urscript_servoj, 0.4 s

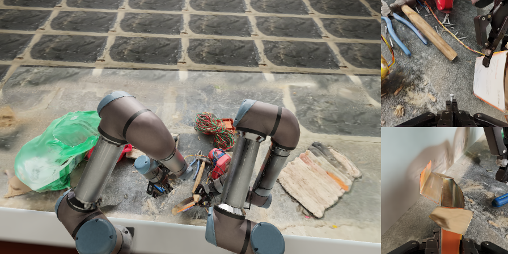R joints 73 -27 142 -167 -53 38, 243 -52 91, -29 71 -64, 93 37 0, 27. L joints 49 -45 120 3 109 20, 301 82 134, -6 -36 -93, -88 -42 22, 2. Camera -93 -15 1308, 57 -1 -82, 1 -100 2
servoj([1.2665, -0.4794, 2.4798, -2.9167, -0.9309, 0.6708]) # right
rq_move(177) # right
servoj([0.8609, -0.7767, 2.0923, 0.0469, 1.8986, 0.3484]) # left
rq_move(249) # left

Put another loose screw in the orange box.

rq_move(255) # right
servoj([0.7582, -0.8720, 2.1516, 0.0022, 2.0244, 0.3391]) # left
rq_move(255) # left
